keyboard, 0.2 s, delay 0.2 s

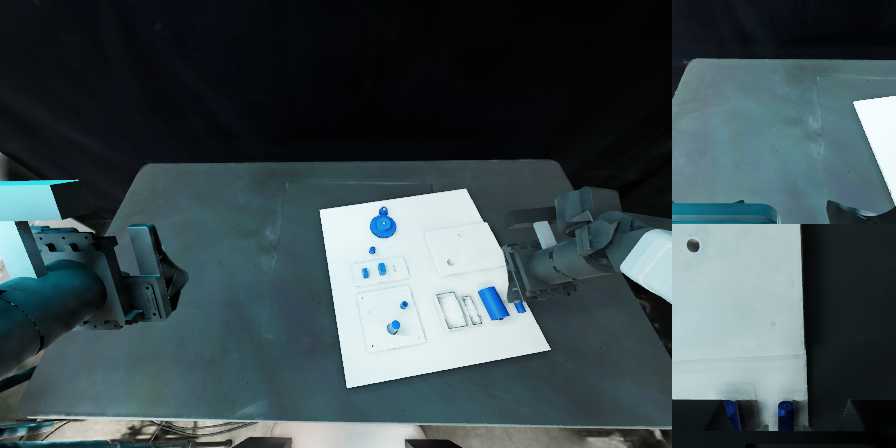R 349 526 137, -2 99 17, 99 0 10, 29. L -243 319 109, -1 67 75, 100 1 1, 74. Camera 552, -2 86 51, 100 2 0

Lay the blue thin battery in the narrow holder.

R> x28
